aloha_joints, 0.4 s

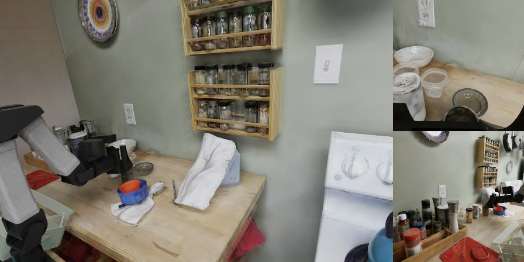R joints 7 90 23 55 -13 -7, 392 82 82, 92 34 -20, 36 -93 8, 51. Camera -116 -633 494, 78 54 -33, 54 -83 -8
[0.127, 1.579, 0.403, 0.968, -0.221, -0.128, 0.68]

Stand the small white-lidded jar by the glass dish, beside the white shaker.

[0.128, 1.621, 0.362, 1.096, -0.240, -0.138, 0.54]
